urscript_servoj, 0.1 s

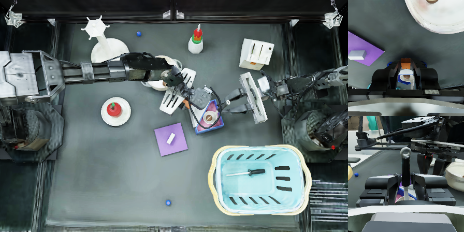R joints -47 5 70 -64 -78 17, 57 -146 127, -27 96 -10, 96 27 -6, 14. L joints 17 28 -2 -23 49 59, 89 -42 61, -21 -35 -91, 86 -51 0, 18. Camera -120 0 850, 21 0 -98, 0 -100 0
servoj([-0.8155, 0.0851, 1.2149, -1.1157, -1.3583, 0.3005]) # right
rq_move(197) # right
servoj([0.2909, 0.4809, -0.0309, -0.4013, 0.8465, 1.0354]) # left
rq_move(180) # left

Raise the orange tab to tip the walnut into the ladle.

rq_move(255) # right
servoj([0.3218, 0.4596, 0.0346, -0.4768, 0.7925, 1.1139]) # left
rq_move(189) # left
